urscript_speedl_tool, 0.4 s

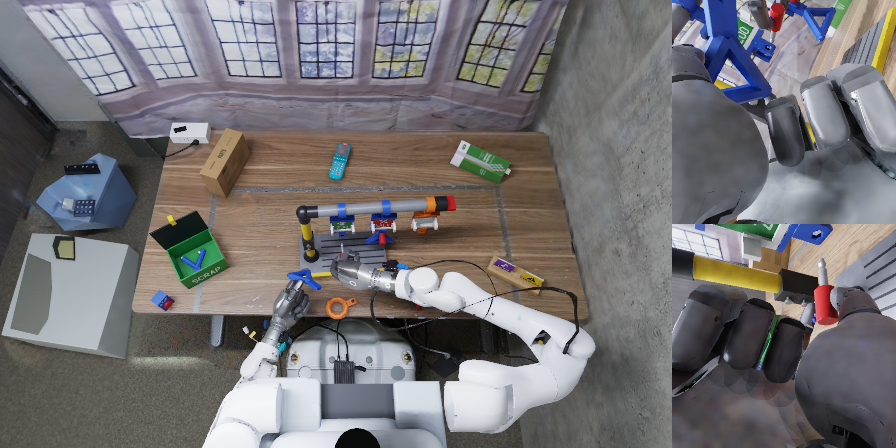R 1 1207 459, -22 52 83, 96 25 10, 15, tips -49 -148 236, -47 -173 236, -21 -141 139, -5 -146 136, 10 -155 126. L -112 1220 397, 70 -53 47, 14 75 64, 70, tips -55 124 231, -56 209 230, -19 148 133, 3 148 132, 18 157 122. Camera 1387, -2 90 43, 100 2 0

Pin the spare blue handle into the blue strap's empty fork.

speedl(in_tool([0.000, 0.000, 0.000, 0.00, 0.00, 0.00]), a=5) # right
rq_move(255) # right
set_thumb([0.000, 0.000, 0.000]) # right
set_index([0.000, 0.000, 0.000]) # right
set_middle([0.000, 0.000, 0.000]) # right
set_ring([0.000, 0.000, 0.000]) # right
set_little([0.000, 0.000, 0.000]) # right
speedl(in_tool([-0.006, 0.009, 0.003, 0.02, -0.16, -0.14]), a=5) # left
rq_move(184) # left
set_thumb([0.000, 0.000, 0.000]) # left
set_index([0.000, 0.000, 0.000]) # left
set_middle([0.000, 0.000, 0.000]) # left
set_ring([0.000, 0.000, 0.000]) # left
set_little([0.000, 0.000, 0.000]) # left
